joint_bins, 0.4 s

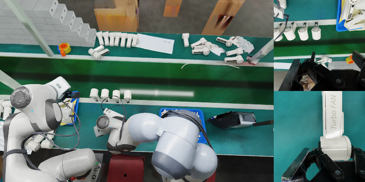R joints 53 14 9 -141 -18 156 -82, 231 135 41, 10 -2 -99, -35 -94 -2, 58. L joints 18 -63 -6 -160 -13 124 20, 344 342 388, 46 2 -89, 1 100 2, 85. Camera 11 -21 1114, 45 0 -89, 3 -100 2

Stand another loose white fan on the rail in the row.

99 89 128 107 252 122 24 52 128 128 128 128 128 128 128 247
